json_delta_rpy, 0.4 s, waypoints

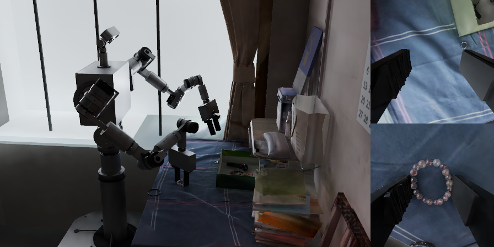R 319 -104 12, 0 0 -100, 77 -64 0, 50. L 465 250 143, 32 -13 -94, -35 -94 1, 64. Camera 512 -1773 921, -10 93 -34, 99 11 0

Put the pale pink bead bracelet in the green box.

{"right": {"position": {"x": 9.5, "y": 3.0, "z": 32.8}, "rotation": {"roll": -0.4, "pitch": -0.1, "yaw": -0.8}, "grip": 0.10}, "left": {"position": {"x": -0.1, "y": -0.1, "z": -0.2}, "rotation": {"roll": 0.0, "pitch": -0.4, "yaw": 0.0}, "grip": 0.90}}
